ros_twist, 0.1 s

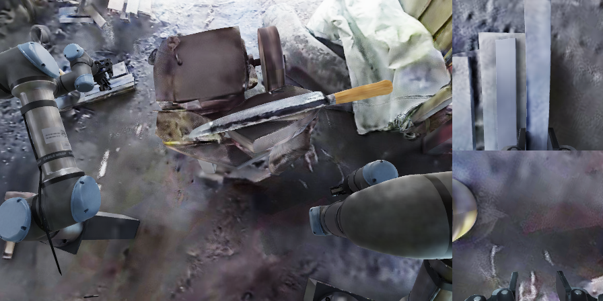R 385 -408 286, -2 10 -100, -51 85 9, 42. L 627 755 63, -1 1 -100, -85 -53 0, 24. Camera 162 -217 1431, 21 21 -96, 30 -95 -14

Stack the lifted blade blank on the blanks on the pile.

right_twist: {linear: {x: 0.059, y: -0.277, z: -0.010}, angular: {x: -0.05, y: -0.10, z: -0.59}}
right_gripper: {position: 0.042}
left_twist: {linear: {x: 0.000, y: 0.000, z: 0.000}, angular: {x: 0.00, y: 0.00, z: 0.00}}
left_gripper: {position: 0.000}
